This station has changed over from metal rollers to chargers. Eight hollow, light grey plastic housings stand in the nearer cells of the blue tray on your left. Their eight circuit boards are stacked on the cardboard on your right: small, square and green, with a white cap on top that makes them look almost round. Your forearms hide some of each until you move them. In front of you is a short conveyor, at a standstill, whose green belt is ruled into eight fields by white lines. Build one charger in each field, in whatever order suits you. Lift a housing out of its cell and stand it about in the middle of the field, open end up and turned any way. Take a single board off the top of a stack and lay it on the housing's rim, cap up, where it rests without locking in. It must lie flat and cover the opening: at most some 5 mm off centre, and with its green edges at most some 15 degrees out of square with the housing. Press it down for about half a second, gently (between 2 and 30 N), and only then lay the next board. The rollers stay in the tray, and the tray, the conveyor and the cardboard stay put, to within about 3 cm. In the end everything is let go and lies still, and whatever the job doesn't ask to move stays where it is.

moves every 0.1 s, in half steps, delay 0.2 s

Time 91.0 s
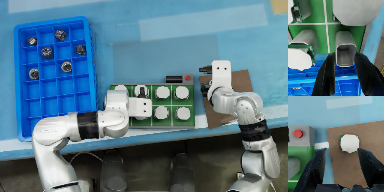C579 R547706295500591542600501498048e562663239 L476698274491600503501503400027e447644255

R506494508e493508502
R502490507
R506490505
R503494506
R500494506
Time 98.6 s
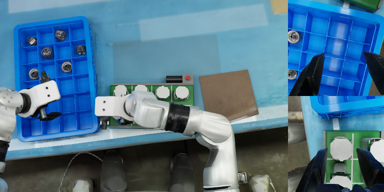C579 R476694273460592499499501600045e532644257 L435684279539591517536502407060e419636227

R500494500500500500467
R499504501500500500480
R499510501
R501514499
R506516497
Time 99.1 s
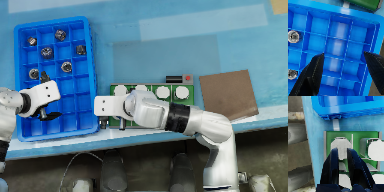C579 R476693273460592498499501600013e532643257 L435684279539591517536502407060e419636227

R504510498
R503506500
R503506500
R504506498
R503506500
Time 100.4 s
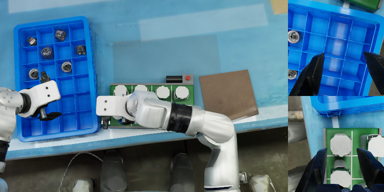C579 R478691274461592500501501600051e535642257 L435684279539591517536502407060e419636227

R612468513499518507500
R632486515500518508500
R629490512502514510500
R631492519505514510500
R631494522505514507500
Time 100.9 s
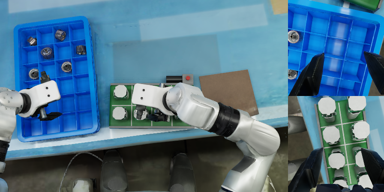C579 R502684277458591505517503598060e554638251 L435684279539591517536502407060e419636227

R627494524505516507500
R624494524505516507500
R599494522506512505500
R573492521507508504500
R535492513506502503500
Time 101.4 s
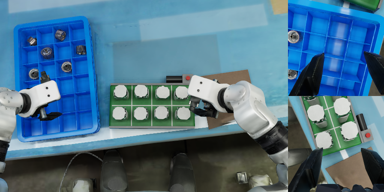C579 R532684281455588512532504595060e570636236 L435684279539591517536502407060e419636227

R516492509
R503494506
R503494503
R500494503
R500494503
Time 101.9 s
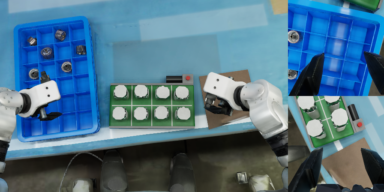C579 R538683283454588514533502594060e572636233 L435684279539591517536502407060e419636227

R500494503
R500496503
R500496503
hold
hold
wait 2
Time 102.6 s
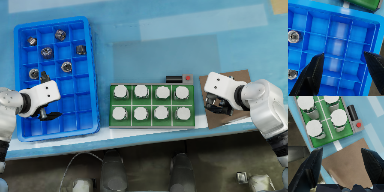C579 R539683283454587515533502594060e572636233 L435684279539591517536502407060e419636227

hold
hold
hold
hold
hold
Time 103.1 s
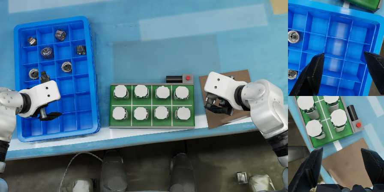C579 R539683283454587515533502594060e572636233 L435684279539591517536502407060e419636227

hold
hold
hold
hold
hold
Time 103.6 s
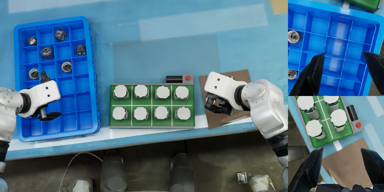C579 R539683283454587515533502594060e572636233 L435684279539591517536502407060e419636227

done
